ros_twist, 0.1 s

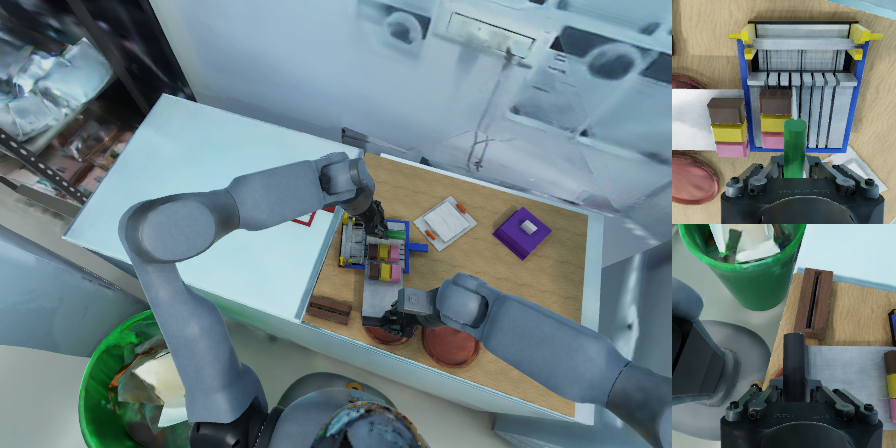R 292 -4 128, -11 37 -92, 97 23 -2, 24. L 512 55 156, 9 -45 -89, 97 23 -2, 22. Camera 104 57 1068, 39 14 -91, 33 -95 0

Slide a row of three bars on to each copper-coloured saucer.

right_twist: {linear: {x: -0.023, y: -0.025, z: 0.008}, angular: {x: -0.01, y: -0.01, z: 0.15}}
right_gripper: {position: 0.000}
left_twist: {linear: {x: 0.000, y: 0.000, z: 0.000}, angular: {x: 0.00, y: 0.00, z: 0.00}}
left_gripper: {position: 0.000}
